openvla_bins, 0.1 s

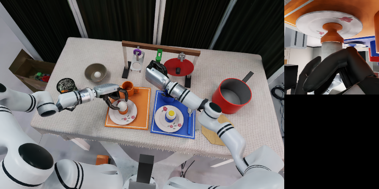R 73 -135 808, 17 -51 84, -98 -20 8, 21, tips -20 102 110, -40 121 135, -37 79 86, -44 88 62, -63 86 55. L -92 44 822, 69 70 18, 60 -69 40, 46, tips 6 90 120, 25 128 144, 24 83 82, 40 84 70, 57 81 61. Camera 834, 0 -47 -88

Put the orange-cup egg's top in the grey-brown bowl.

128 128 128 128 128 128 0 128 128 128 128 128 128 128 128 128 128 128 128 128 128 128 128 128 128 128 129 128 25 127 130 125 128 122 127 128 128 128 128 128 128 128 128 128
